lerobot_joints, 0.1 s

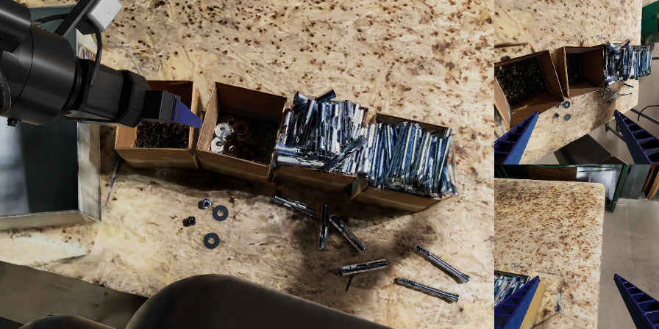R joints -17 -46 -27 -132 -59 91 -81, 437 -313 199, 78 23 -59, 26 -96 -2, 103. L joints -26 77 7 -133 102 80 31, 310 162 192, 27 -52 -81, 0 -84 54, 103. Camera 148 6 737, 24 7 -97, 29 -96 0
{"right_j1.pos": -17.5, "right_j2.pos": -45.7, "right_j3.pos": -27.4, "right_j4.pos": -132.2, "right_j5.pos": -59.5, "right_j6.pos": 90.6, "right_j7.pos": -81.0, "right_grip.pos": 100, "left_j1.pos": -26.1, "left_j2.pos": 76.8, "left_j3.pos": 6.6, "left_j4.pos": -132.8, "left_j5.pos": 102.1, "left_j6.pos": 80.4, "left_j7.pos": 30.8, "left_grip.pos": 100}

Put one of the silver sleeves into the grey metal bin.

{"right_j1.pos": -17.5, "right_j2.pos": -45.7, "right_j3.pos": -27.4, "right_j4.pos": -132.2, "right_j5.pos": -59.5, "right_j6.pos": 90.6, "right_j7.pos": -81.0, "right_grip.pos": 100, "left_j1.pos": -32.5, "left_j2.pos": 75.5, "left_j3.pos": 1.3, "left_j4.pos": -132.3, "left_j5.pos": 102.7, "left_j6.pos": 81.8, "left_j7.pos": 28.2, "left_grip.pos": 100}
